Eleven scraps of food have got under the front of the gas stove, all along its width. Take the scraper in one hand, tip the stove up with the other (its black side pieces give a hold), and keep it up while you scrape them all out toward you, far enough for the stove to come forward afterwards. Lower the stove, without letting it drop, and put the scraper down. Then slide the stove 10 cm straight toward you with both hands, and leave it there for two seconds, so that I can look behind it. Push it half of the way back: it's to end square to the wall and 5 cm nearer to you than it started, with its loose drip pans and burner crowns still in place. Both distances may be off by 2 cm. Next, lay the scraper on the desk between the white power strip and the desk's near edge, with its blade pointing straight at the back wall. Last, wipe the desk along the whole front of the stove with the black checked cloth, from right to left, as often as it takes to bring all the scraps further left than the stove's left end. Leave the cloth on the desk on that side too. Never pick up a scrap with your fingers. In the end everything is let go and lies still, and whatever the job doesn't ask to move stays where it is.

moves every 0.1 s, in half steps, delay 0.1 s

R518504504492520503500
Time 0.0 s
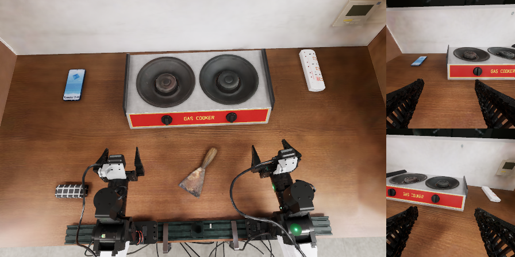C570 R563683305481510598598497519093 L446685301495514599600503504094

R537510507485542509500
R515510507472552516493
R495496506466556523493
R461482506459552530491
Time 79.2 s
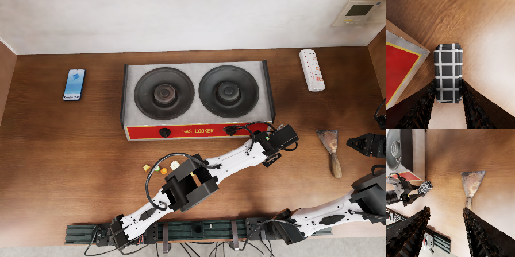C570 R633689306455580539588548503053 L569721308527593524561503421046

L521520472494512499490
L519520470492512499490
L519520470492512499490
L517520471492512499490
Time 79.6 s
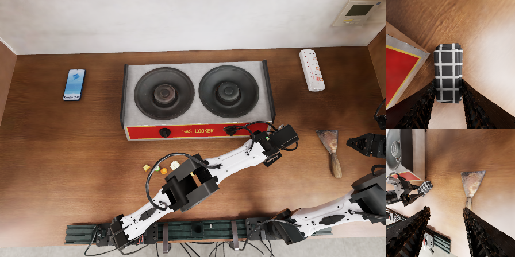C570 R633689306455580539588548503053 L570721308528593524561503421046

L517520471492510499490
L489520465492494499490
L462518458492478499490
L434516452492464501490
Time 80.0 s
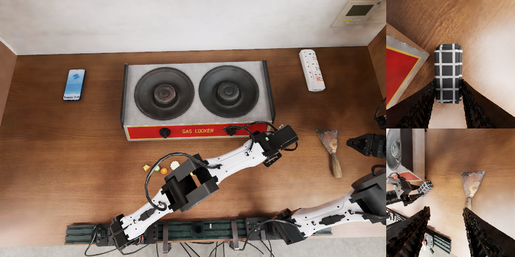C570 R633689306455580539588548503053 L570721308529593525561503420046

L414516448489456507490
L408514451491452507490
L407514459493450507490
L403510463493448507490
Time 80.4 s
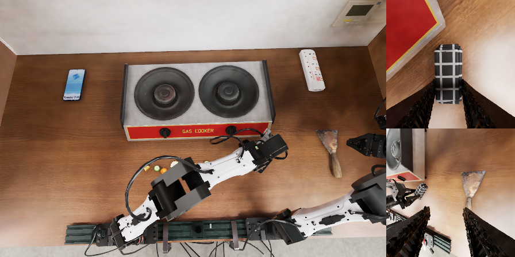C570 R633689306455580539588548503053 L561721303526592529575499434046

L403506467493446505490
L401502467495446506490
L400502469496444504490
L400500469498444504490
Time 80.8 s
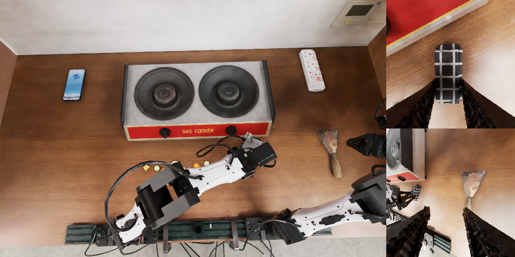C570 R633689306455580539588548503053 L546722299516593534591500459046

L400494469498444504490
L402498471498444504490
L402494471498444502490
L402494473500444502490
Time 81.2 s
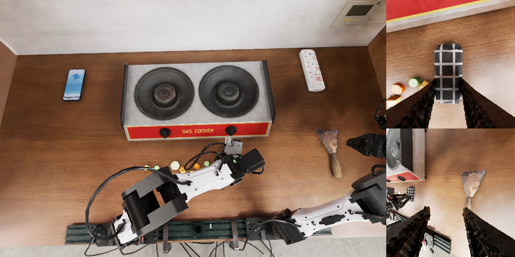C570 R633689306455580539588548503053 L532722295505593536599500485046

L402490473500444502490
L405488479500460502490
L405482487500476500490
L402476495500488500490
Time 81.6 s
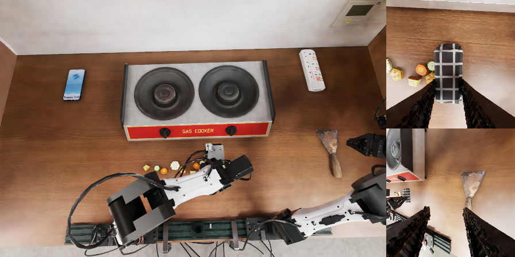C570 R633689306455580539588548503053 L518722291496593536600502508046

L408478498502494500490
L418482498
L426480499
L424484501502504496490
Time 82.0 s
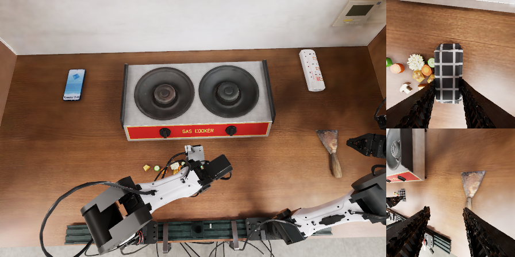C570 R633689306455580539588548503053 L502722290491593534599504515046

L426486501502506496490
L428488499500508496490
L428492495500510498490
L428494493500510496490
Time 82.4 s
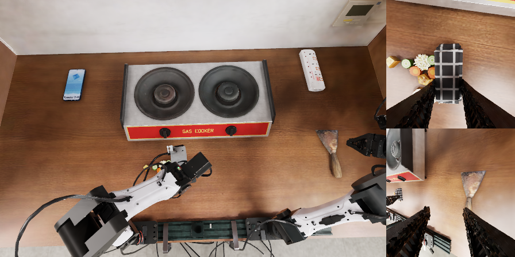C570 R633689306455580539588548503053 L490722290491593535599503517046

L428492493500510498490
L426494493498510498490
L428492493498512498490
L428496491498512498490
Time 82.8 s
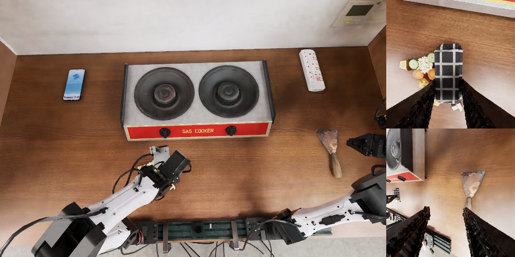C570 R633689306455580539588548503053 L476722290492593535598502518046

L430498492498514498490
L432502492500514498490
L432500492500516498490
L431498490498516500490
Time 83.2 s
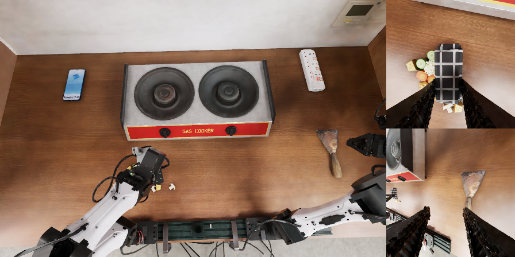C570 R633689306455580539588548503053 L461722290493593536598500520046

L429502489498518502490
L431500488498518502490
L433502488498520500490
L435506488498520500490
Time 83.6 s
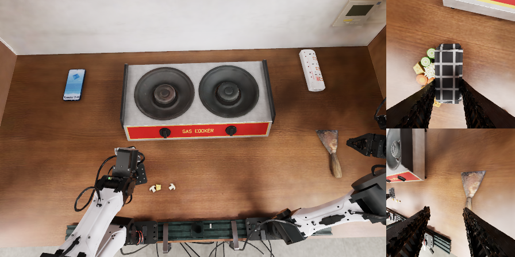C570 R633689306455580539588548503053 L449722289492593535598500521046

L435504490498520500490
L463506489498522500490
L469510489498520500490
L467508489498516500490
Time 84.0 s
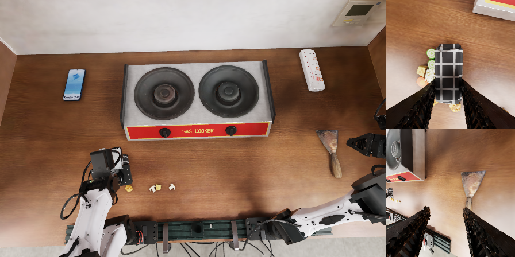C570 R633689306455580539588548503053 L437722289494593536598499519046

L459502490498514502490
L473500489498514504490
L475500490497512506490
L475500490496508504490
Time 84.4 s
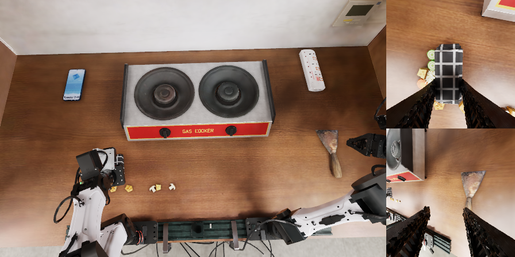C570 R633689306455580539588548503053 L432722289497593538599497516045

L471498489496506504490
L475494492498506504490
L479496492496506504490
L479494492496504504490
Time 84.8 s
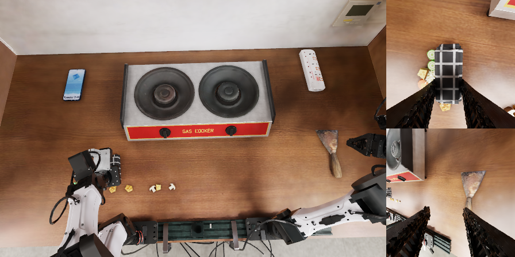C570 R633689306455580539588548503053 L428722289498593537599497514045

L479494492
L478492494
L486492495
L490490495
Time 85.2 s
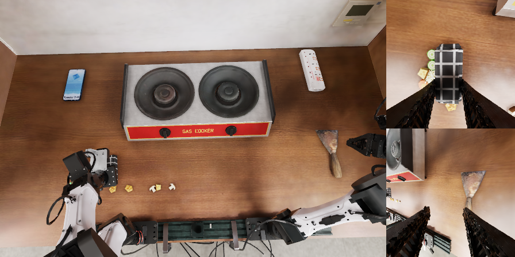C570 R633689306455580539588548503053 L426722288497593537599498513045

L494490497
L494490497
L500500500
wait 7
L502486498500498502490
L508470501502496504490
